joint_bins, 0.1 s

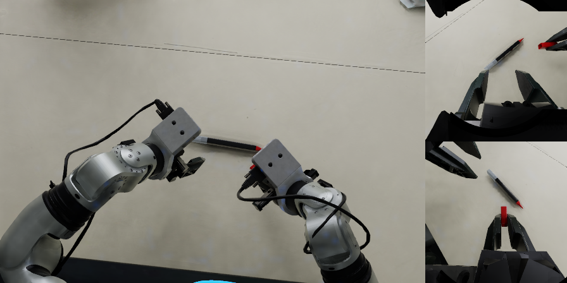R joints -38 -25 20 -19 5 80 38, 309 -39 51, 43 54 -73, 78 -63 0, 10. L joints -50 50 -31 -9 -63 62 -1, 333 83 60, 47 -47 -75, -68 -73 4, 49. Camera 69 6 939, 31 5 -95, 15 -99 0

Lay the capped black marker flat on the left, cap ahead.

128 129 128 128 128 129 128 0 115 119 112 151 146 108 99 156
